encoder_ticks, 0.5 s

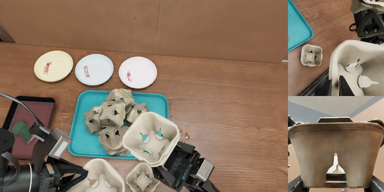R joints 27 47 7 82 -27 19, 173 -76 374, 39 71 59, 86 -51 4, 59. L joints -31 50 83 -78 31 -17, 105 86 379, 25 -76 -60, -56 -62 55, 8. Camera 51 -42 847, 47 2 -88, 7 -100 2
2359,2588,2122,2981,1746,2263,59,1691,2612,2997,1156,2398,1856,8

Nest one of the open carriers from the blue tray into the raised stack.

2359,2588,2122,2981,1746,2263,54,1666,2759,3273,1066,2336,1774,0
